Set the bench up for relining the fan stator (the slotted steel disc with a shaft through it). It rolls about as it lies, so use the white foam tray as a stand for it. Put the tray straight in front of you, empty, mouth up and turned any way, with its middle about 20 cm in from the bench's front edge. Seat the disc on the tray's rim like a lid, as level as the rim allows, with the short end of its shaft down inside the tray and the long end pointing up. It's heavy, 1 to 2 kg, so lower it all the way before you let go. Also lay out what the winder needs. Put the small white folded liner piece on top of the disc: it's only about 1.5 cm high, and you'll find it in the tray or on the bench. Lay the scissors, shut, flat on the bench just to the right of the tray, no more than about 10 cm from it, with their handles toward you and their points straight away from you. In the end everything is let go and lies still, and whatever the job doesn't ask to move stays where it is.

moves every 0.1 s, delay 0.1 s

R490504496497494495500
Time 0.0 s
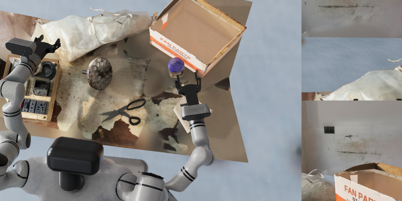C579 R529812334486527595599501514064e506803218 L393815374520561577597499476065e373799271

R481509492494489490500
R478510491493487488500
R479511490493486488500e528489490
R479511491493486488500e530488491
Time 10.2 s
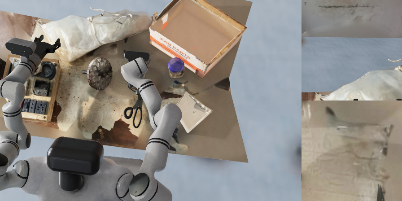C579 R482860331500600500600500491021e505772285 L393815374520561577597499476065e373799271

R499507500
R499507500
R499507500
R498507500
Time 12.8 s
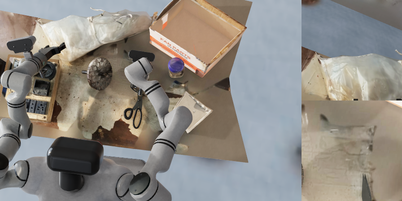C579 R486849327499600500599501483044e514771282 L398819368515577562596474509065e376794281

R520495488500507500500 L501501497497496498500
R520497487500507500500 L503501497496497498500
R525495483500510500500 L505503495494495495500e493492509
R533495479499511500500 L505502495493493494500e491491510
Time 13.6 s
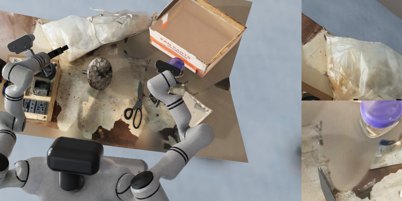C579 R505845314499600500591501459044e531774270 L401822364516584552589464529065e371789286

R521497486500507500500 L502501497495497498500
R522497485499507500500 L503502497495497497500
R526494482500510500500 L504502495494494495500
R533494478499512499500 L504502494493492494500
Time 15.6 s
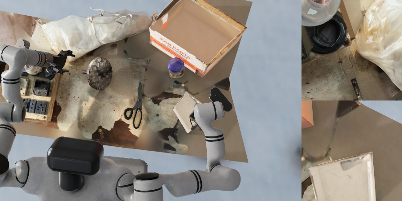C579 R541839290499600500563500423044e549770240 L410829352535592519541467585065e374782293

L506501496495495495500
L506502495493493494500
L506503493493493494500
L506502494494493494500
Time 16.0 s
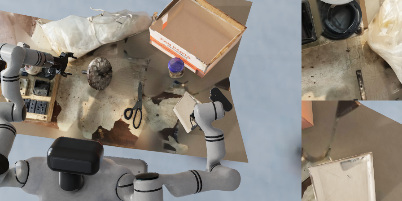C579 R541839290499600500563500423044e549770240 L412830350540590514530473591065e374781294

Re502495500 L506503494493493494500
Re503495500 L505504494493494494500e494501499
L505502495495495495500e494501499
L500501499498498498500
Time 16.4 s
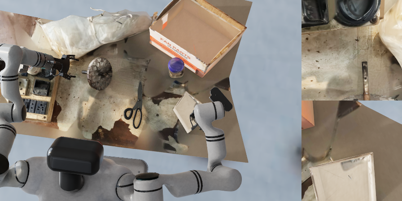C579 R541839290499600500564501423044e550769239 L415831347547588509519480596065e374782293

hold
hold
hold
hold
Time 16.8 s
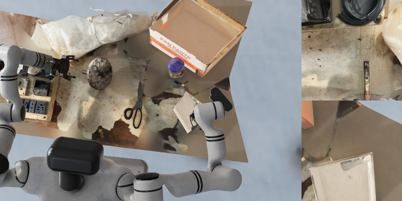C579 R541839290499600500563501423044e550769240 L415831347548587509518481596065e373782293

R505507503 L507513502500499501500
R510515506499499499500 L514526503
R512519509 L518533500
R506512507 L511522500500499500500
R503510504500499500500 L511522500500499500486
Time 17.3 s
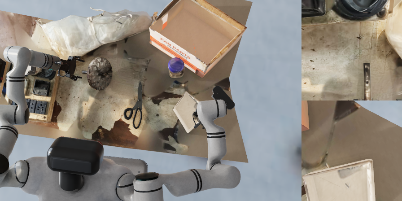C579 R545844292500600499564499423044e549770241 L420840349547587510517480597065e376784291

R503513504 L514529502500500500486
R504514504 L517532500499501501491
R502509503500499500500 L512520501
R500508502500499500491 L511515501500500500489e500500500
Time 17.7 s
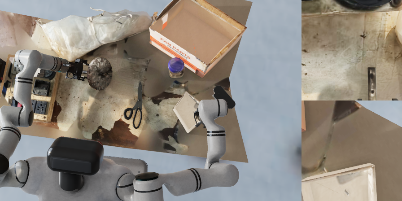C579 R547849293500600499564499423044e548772242 L425851350547588510516481597052e379785290

R500509501501499500491 L509517501501500500490e499500500
R500509500500499500494 L507516501500500500493
R500508499 L506513500
R499506501 L508509500
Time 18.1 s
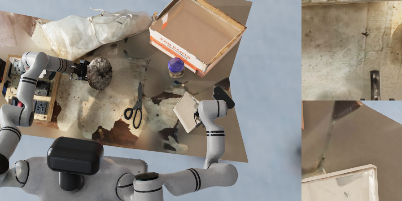C579 R547853293500600499565499424036e547773242 L428857351547588510516480597042e380785290

R499503502 L505505499
R500504501501500500494 L504504499500500500495
R500506501501500500494 L504505499500500500495
R500508499 L504507499
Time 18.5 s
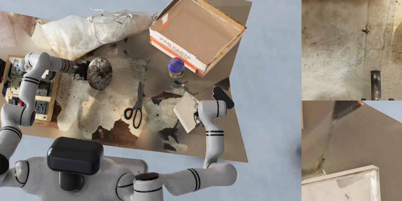C579 R547854294500600500565500424033e547774242 L429859351547588510516480597039e381785291

R499508500 L504507499
R499508499 L504506500
R500505500 L504504499e496498502
R500502500499499500469 L503501499500500500463e495499501
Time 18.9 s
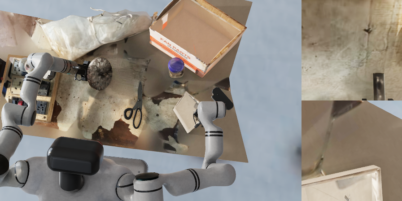C579 R547857293500600500565500424031e546775241 L431862351547588510517480597037e382784291

R500501500500499500469 L499500501500500500463
R499500500500499500483 L498501500500500500477
L499500501500500500490
L499500501500500500489
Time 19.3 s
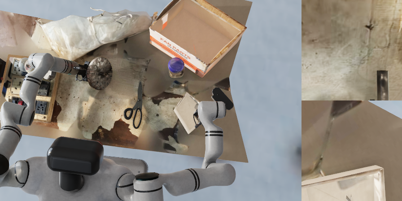C579 R547857293500600499565500424005e546775241 L431862350547588510517481597012e381784292

L499500501500500500489
hold
hold
hold
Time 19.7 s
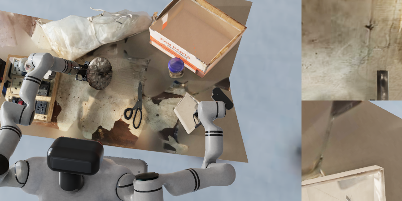C579 R547857293500600499565500424005e546775241 L431862350547588509517481597012e381784292

hold
L495496500502498508490
L491492500503497515490
L492490499504498517490
L494489499503498517490
L497489499503498518490
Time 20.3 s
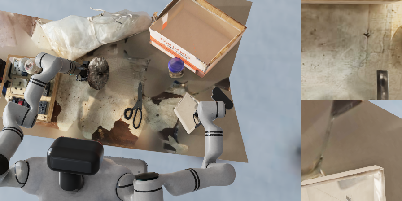C579 R547857293500600499565499424005e546775242 L427859350528595514515481597012e383785291

L499489499504498518490
L505488498504499514490e512486509
L509486497502500510490e509484511
L513484497501501504490
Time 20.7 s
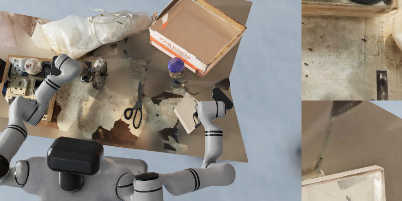C579 R547857293500600499565499424005e546775242 L427855349505598519516481597012e390781293

L517482497
L519484496
L522486496
L523489495e511487505
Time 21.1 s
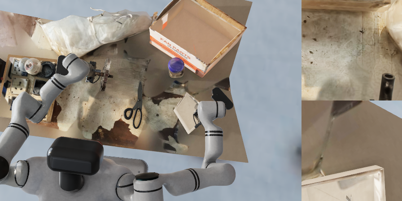C579 R547857293500600499565499424005e546775242 L433849347503598519517481597013e394776295

L524490495e511486505
L523492497
L523493499
L528495498
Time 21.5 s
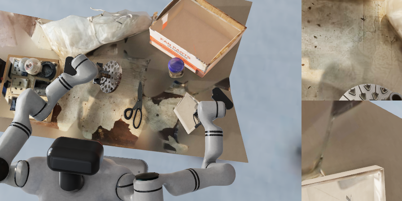C579 R547857293500600499565499424005e546775242 L441847345501598519517481597014e401771296

L529496498
L521486498502499504490
L514475497503498509490
L507468496503499508490
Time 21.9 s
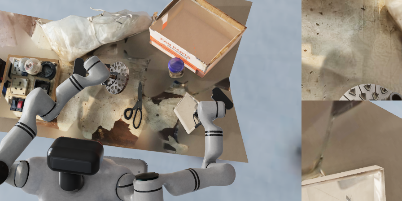C579 R547857293500600499565499424005e546775242 L447845343496598519516482597014e408766295

L500467493502500505490
L492469493502499504490
L487469495502499504490e490491510
L490481499502500503490e492492508
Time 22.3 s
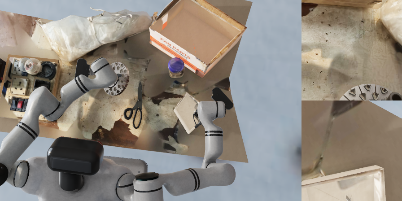C579 R547857293500600499565499424005e546775242 L446833339488597521517482597014e413760295

L496492503
L500498503
L501498503
L501497503
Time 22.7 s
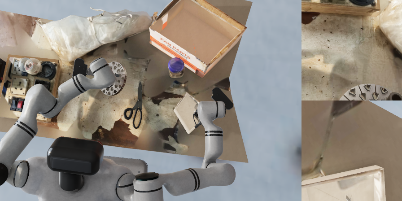C579 R547857293500600499565499424005e546775242 L444830339486597521517481597014e411759297

L501497503
L501497502
L501497502
L501497502
L500497502
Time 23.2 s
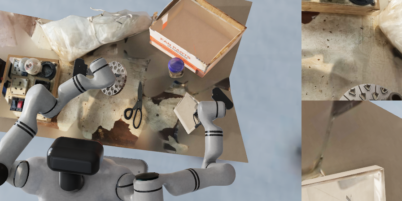C579 R547857293500600499565499424005e546775242 L445830339486597521517481597014e410759297

L500497503
R500491500 L493496502501508502490
R500481501 L485494502500516504490
R497479504 L477493502499517505490
R493481505 L473492503499516505490
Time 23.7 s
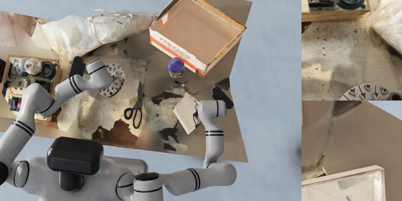C579 R546853293500600499566499424005e547774242 L441829338487597522533483593014e406761298

R487485506501497500496 L473492502498516505490
R483488508501495499496 L471492501498516506490
R477493509501495500496 L470491501499517506490e473496510
R473497509500494500496 L471491502499517506490e472494509
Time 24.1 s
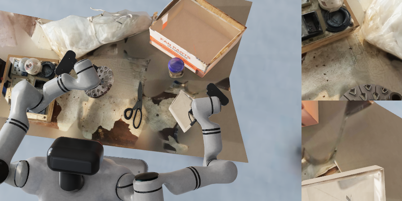C579 R540847295500600499569499427005e547773245 L431826338485596523558490581014e397763301

R470499510500493500496 L471491503500516506490
R468499512501492500496 L471492502501516506490
R466499512501492500496 L473493501501517506490
R465499512500492500496 L474493501501516506490
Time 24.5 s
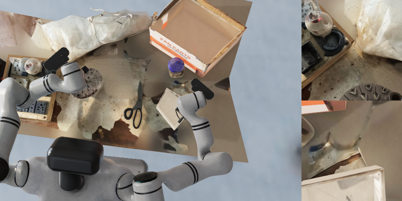C579 R528847299500600499576499435005e543774251 L420824338484595526578496563014e386762304

R478499509500495500496 L483495502501509503490e480491504
R478499509501495500496 L484495501502509502490e477489503
R472500510501493500496 L483493502503515503490
R474500509501494501496 L484495503503510503490
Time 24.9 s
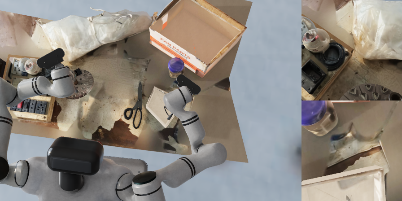C579 R517847302501600499581499442005e539776257 L413822338485594531589499546014e376760305

R476500509500495500496 L485496503503509502490
R471500510500493499496 L485494502504515501490
R474499509501494500496 L485495502503510501490e474490498
R476499509501494500496 L486496502503509501490e475489497
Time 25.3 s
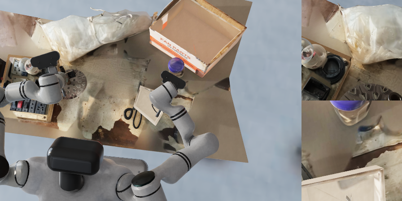C579 R505847305500600499587499450005e533777264 L408821337489593536596500529014e367759304

R471500510500493500496 L488494503504514500490
R474500509500495501496 L489495503503510500490
R475500509501495500496 L489496503503510501490
R471500511501493500496 L493495503505515500490
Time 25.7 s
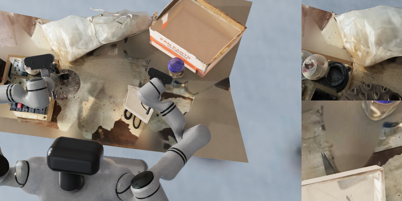C579 R495847308501600499591499458005e527777270 L403820337494591540599501512014e357756302

R474499508500494501496 L493495503504510499490
R475499509500495500496 L493495505504509500490
R470500510500493500496 L497494505505515499490
R475499508501494501496 L498494505504510498490
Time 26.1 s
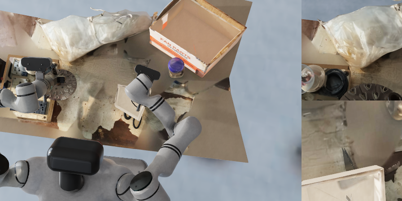C579 R485847312501600498594499466005e520776276 L401820337503590544600501491014e348756298

R476500508501495500496 L497495506504509498490
R471501510500494500496 L501495505505516498490
R477499508501495501496 L501495505504509498490
R479499507501495500496 L499495505504508498490
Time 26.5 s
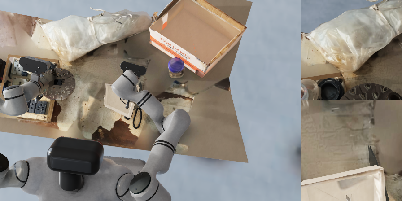C579 R474847315501600499597499474005e511775281 L400820337512588545596501472014e339755292

R474500509500494500496 L503494505505516498490
R468500510501493501496 L502494505505517497490
R470500509501494500496 L500494505505517497490e478500474
R475504508500495500496 L501494505505517496490e481500475
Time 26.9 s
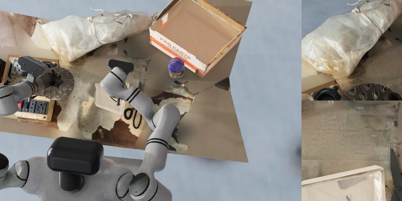C579 R464847318501600499598499482005e503773285 L401820337524586544587501450014e331754284

R478508508500496500496 L502494505504516496490
R488506504 L502494504503508497490
R491507503 L502493505503507496490
R494511503 L505493505504512496490
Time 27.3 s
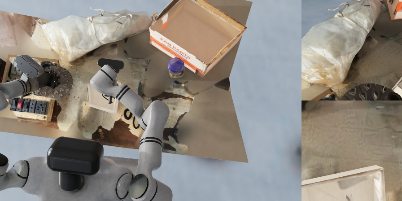C579 R457850320501600499599499487005e495772286 L400820336535584541575501434014e325753277

R494511503 L503492506503510496490
R496506502 L503492505502505497490
R499505502 L505492505502503497490
R500507502 L506492505503505497490
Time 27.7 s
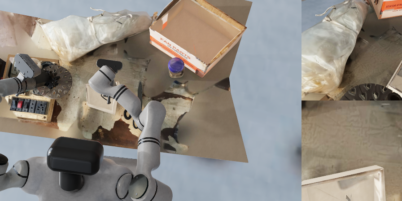C579 R455853320501600499599499487005e493772286 L400821336542583537566500425014e323752274

R500508502e503497501 L505492505503505497490
R500508501e503497502 L505492505503504497490
R500506503 L505491505503504497490
R500505503 L505491506502504497490
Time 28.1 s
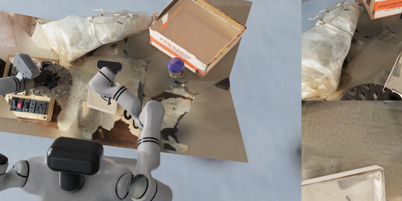C579 R455857320501600499599499487005e493772286 L400821336545582535560501420014e323753273

R500503501 L505492506502502497490
L505492505502500497490
L506492504502500498490
L507491505
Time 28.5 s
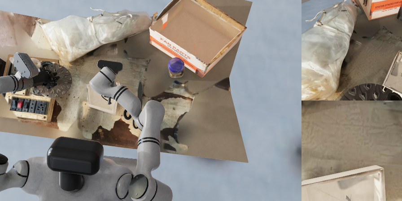C579 R455857321501600499599499487005e493772286 L400821336547582533558500418014e323753272

L507491505502500498490
L505493504
L505493504
L505493504
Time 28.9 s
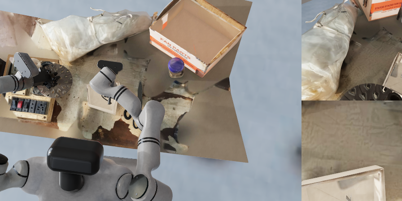C579 R455858321501600499599499487005e493772286 L400820337547582534558500418014e323753273

R500499501500500500525 L505493504
R500499501500500500525 L505493504
R500488500500500500518 L505493504
R500477500 L504494504
R491469504503502499500 L503496502
